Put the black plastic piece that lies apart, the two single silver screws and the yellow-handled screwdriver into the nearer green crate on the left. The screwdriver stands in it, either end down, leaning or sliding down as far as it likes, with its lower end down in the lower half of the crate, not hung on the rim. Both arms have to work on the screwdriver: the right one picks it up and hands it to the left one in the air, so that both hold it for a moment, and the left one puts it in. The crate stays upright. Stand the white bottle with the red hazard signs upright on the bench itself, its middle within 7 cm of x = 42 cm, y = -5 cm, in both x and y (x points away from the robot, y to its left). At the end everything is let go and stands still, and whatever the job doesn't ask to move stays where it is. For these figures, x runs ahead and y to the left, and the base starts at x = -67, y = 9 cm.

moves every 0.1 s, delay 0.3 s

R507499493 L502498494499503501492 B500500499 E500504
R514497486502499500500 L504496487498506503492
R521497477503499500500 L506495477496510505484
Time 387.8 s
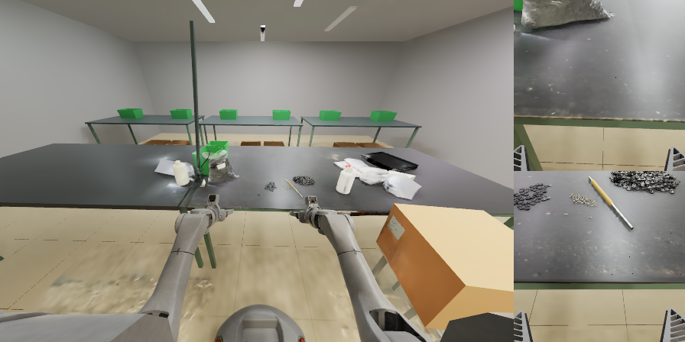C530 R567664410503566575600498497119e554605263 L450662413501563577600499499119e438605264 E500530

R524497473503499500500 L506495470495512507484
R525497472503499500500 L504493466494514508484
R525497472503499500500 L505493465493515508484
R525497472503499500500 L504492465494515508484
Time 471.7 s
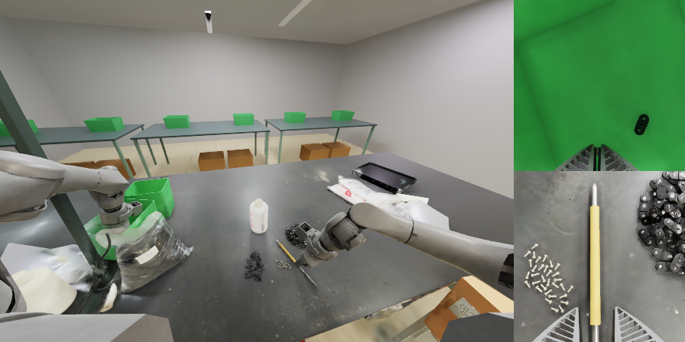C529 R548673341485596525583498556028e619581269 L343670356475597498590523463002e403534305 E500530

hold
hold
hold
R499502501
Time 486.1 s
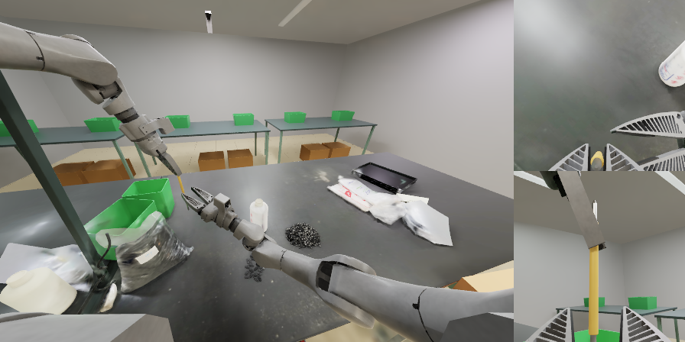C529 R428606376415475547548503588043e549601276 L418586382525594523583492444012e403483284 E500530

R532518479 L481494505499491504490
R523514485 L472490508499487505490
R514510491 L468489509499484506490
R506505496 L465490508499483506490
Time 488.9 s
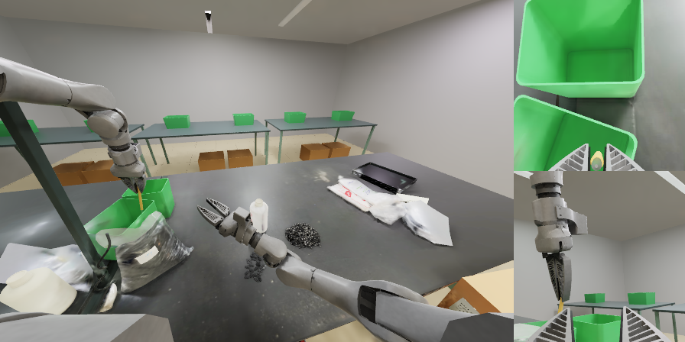C529 R445612367415477547548502588043e567607267 L365615384478595520595517525012e409495300 E500530

L498521497
L499518497
L499511498
L500509498
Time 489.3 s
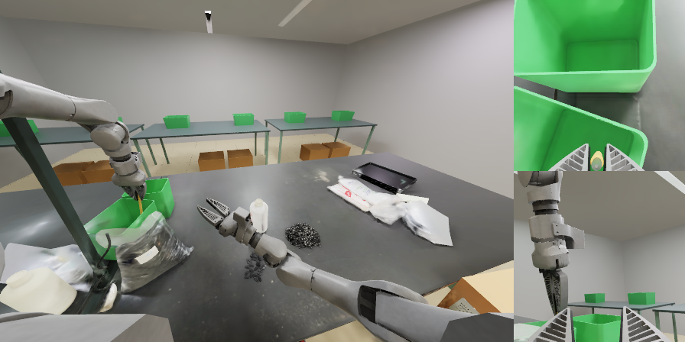C529 R445612367415477547548502588043e567607267 L363622382477596519595518525012e407499301 E500530

L499509499
L499510499
L500509498
L499507499
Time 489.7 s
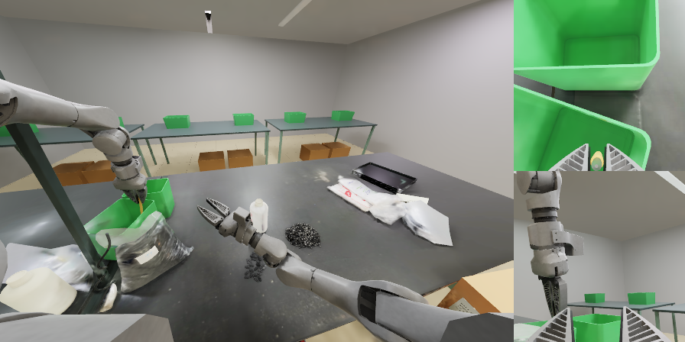C529 R445612367415477547548502588043e567607267 L363626382477596519595518525012e407501302 E500530

L499507498
L500508499e496505499
L500507499
L498507495
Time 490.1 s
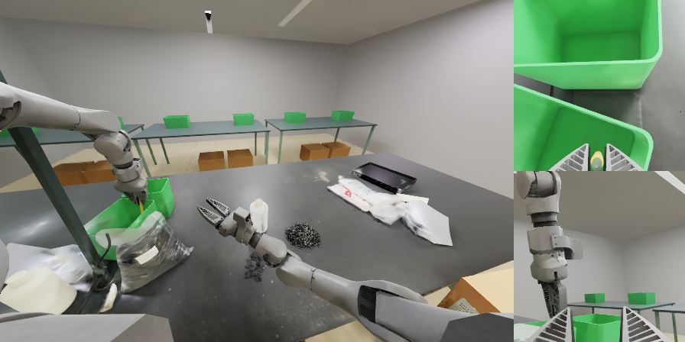C529 R445612367415477547548502588043e567607267 L363628382477596519595518525012e407502302 E500530

L498504495
L499503497
L499502497
L499502497
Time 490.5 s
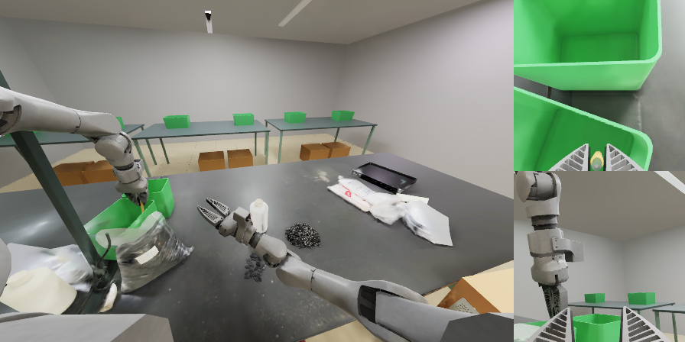C529 R445612367415477547548502588043e567607267 L363629383478596519595517525012e406503302 E500530

L499501498
L500501498
hold
hold
hold
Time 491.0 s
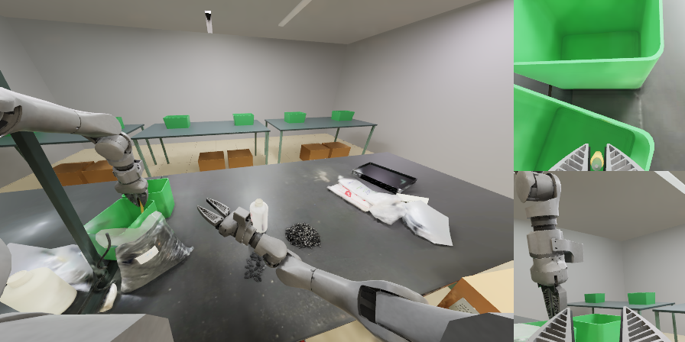C529 R445612367415477547548502588043e567607267 L363630382477596519595518525012e406503302 E500530

hold
L500499500500500500519
L500499500500500500519
L500498500500500500517
L500497500
L502491500
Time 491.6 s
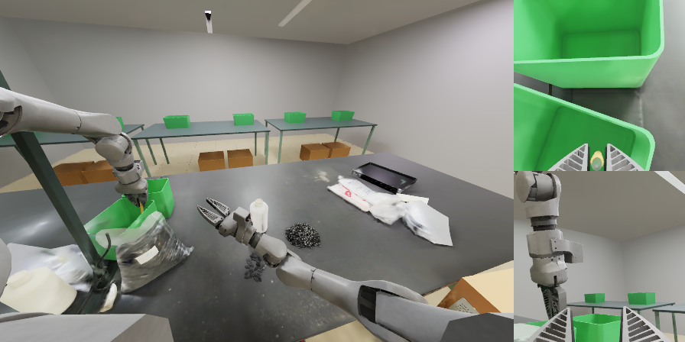C529 R445612367415477547548502588043e567607267 L363630382477596519595518525027e406503302 E500530

L503485500
L506476501
L507470501
L507467502
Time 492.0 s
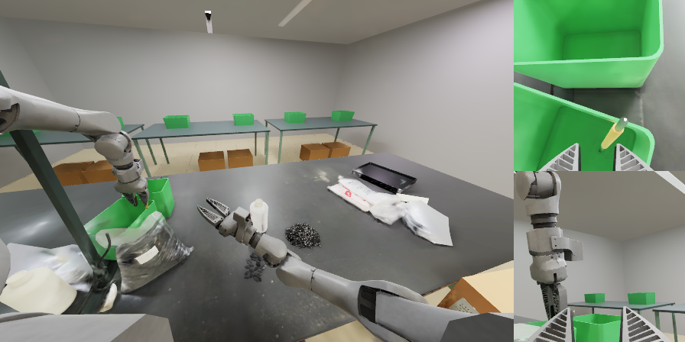C529 R445612367415477547548502588043e567607267 L363627382477596518595518524029e406501301 E500530

L507466502
L507466502
L507465503
L504478503
